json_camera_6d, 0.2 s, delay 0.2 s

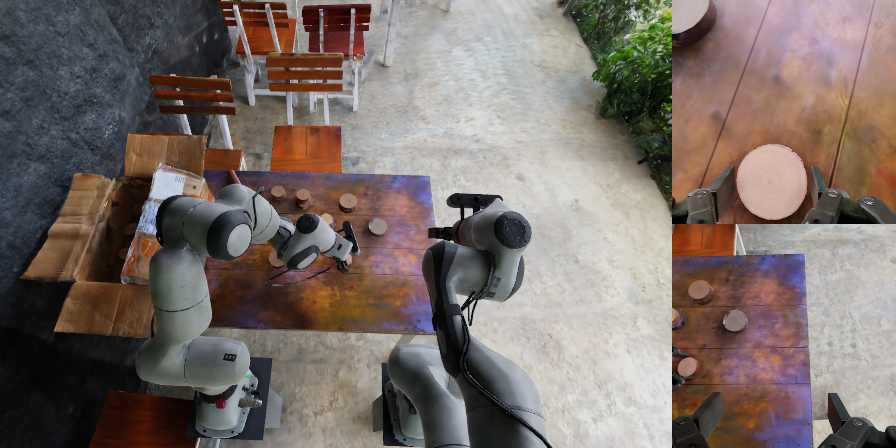R 317 30 1019, 1 5 100, 100 4 -1, 88. L 31 132 1383, 33 39 86, 27 83 -48, 65. Camera 1277, 1 -50 -86
{"right": {"position": [0.317, 0.030, 1.019], "rotation": [0.038, -0.998, 0.053, 0.999, 0.038, -0.014], "gripper": 0.088}, "left": {"position": [0.031, 0.132, 1.383], "rotation": [0.905, -0.391, -0.167, 0.271, 0.833, -0.483], "gripper": 0.065}}

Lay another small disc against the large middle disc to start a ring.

{"right": {"position": [0.317, 0.030, 1.019], "rotation": [0.038, -0.998, 0.053, 0.999, 0.038, -0.014], "gripper": 0.088}, "left": {"position": [0.028, 0.132, 1.381], "rotation": [0.908, -0.388, -0.161, 0.271, 0.833, -0.482], "gripper": 0.087}}
